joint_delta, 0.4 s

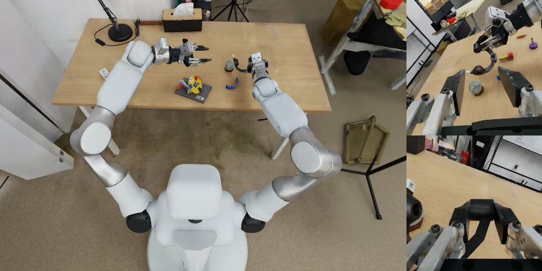R joints -81 -63 47 92 135 -5 15, 725 -279 123, 96 -3 -27, 7 -94 33, 28. L joints 96 67 -72 -63 -112 1 53, 618 -46 225, 37 -88 -30, -88 -22 -43, 42. Camera -131 -18 877, 48 -1 -88, 0 -100 1

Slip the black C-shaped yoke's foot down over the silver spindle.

R525480495577402598571488 L545535482583492485538499
